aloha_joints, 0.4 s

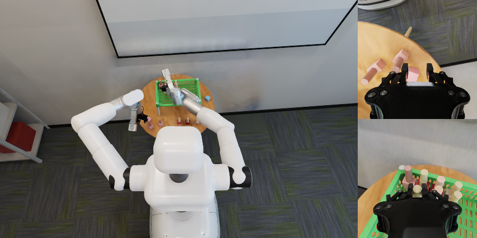R joints 69 -1 -73 -51 77 27 -30, 683 89 208, 77 30 -56, 36 -93 0, 15. L joints -102 39 127 -81 29 -55 -41, 458 247 126, -1 0 -100, 15 99 0, 28. Camera -194 -13 1340, 48 1 -88, -1 -100 -2
[-1.788, 0.684, 2.223, -1.406, 0.500, -0.960, -0.716, 0.40, 1.211, -0.016, -1.270, -0.886, 1.352, 0.465, -0.524, 0.21]

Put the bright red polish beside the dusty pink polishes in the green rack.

[-1.788, 0.684, 2.223, -1.406, 0.500, -0.960, -0.716, 0.41, 1.231, -0.060, -1.281, -0.782, 1.337, 0.450, -0.464, 0.00]
